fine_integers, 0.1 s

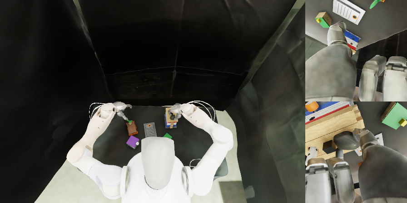R 534 -160 146, -1 0 -100, -84 -55 1, 39, tips -49 -73 200, -46 -122 200, -22 -78 97, -3 -80 91, 16 -85 80. L 527 224 219, -2 -27 -96, 98 -22 4, 93, tips -59 46 197, -59 156 196, -25 78 97, -3 80 93, 15 86 83. Camera -113 10 1352, 56 0 -83, 0 -100 -1
53406,-15957,14606,27595,-14952,-115,3906,-4864,-7318,20022,-4577,-12211,19978,-2182,-7833,9745,-260,-7976,9085,1573,-8549,8033,52675,22434,21916,22888,18268,-2809,9287,-5888,4630,19685,-5852,15563,19637,-2466,7843,9735,-289,8015,9333,1500,8552,8295

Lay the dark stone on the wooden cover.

53509,-15947,14223,27590,-14957,-88,0,-4880,-7290,20028,-4581,-12221,19980,-2183,-7833,9744,-260,-7977,9084,1573,-8550,8032,52669,22443,21910,22895,18267,-2823,9478,-5867,4696,19701,-5839,15535,19645,-2467,7844,9734,-284,8009,9341,1500,8552,8295
